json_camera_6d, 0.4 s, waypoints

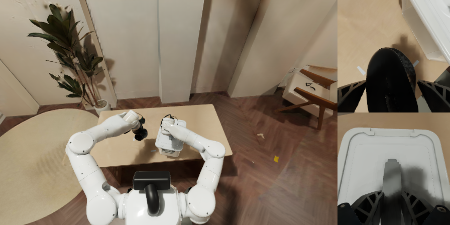R 24 139 1208, 12 21 97, 98 14 -15, 24. L -208 161 1162, 14 47 87, 77 49 -39, 70. Camera 1206, 2 -65 -76
{"right": {"position": [0.024, 0.139, 1.208], "rotation": [0.171, -0.967, 0.190, 0.978, 0.143, -0.154], "gripper": 0.024}, "left": {"position": [-0.208, 0.161, 1.162], "rotation": [0.616, -0.728, 0.299, 0.775, 0.494, -0.395], "gripper": 0.070}}

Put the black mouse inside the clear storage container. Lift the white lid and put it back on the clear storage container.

{"right": {"position": [0.027, 0.139, 1.209], "rotation": [0.170, -0.968, 0.186, 0.978, 0.142, -0.154], "gripper": 0.008}, "left": {"position": [-0.209, 0.158, 1.162], "rotation": [0.614, -0.731, 0.297, 0.777, 0.493, -0.392], "gripper": 0.050}}
